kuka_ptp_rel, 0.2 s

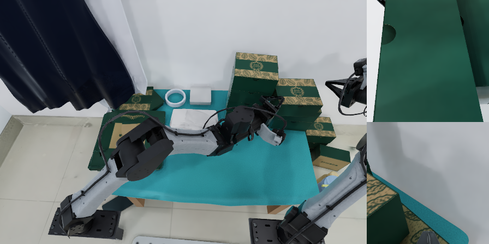R joints -40 119 95 -42 -70 -62, 444 -478 189, 71 63 -32, 65 -76 -6, 0. L joints -61 143 102 38 -8 90, 355 -290 158, 59 -80 -5, -2 5 -100, 95. Camera -84 -34 738, 54 6 -84, 6 -100 -4

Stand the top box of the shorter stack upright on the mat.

R: PTP_REL {A1 -0.90, A2 1.22, A3 2.98, A4 -5.12, A5 -0.51, A6 -3.46}
L: PTP_REL {A1 -0.12, A2 0.78, A3 1.63, A4 -0.87, A5 -0.12, A6 -0.01}
L: GRIP(95.8)
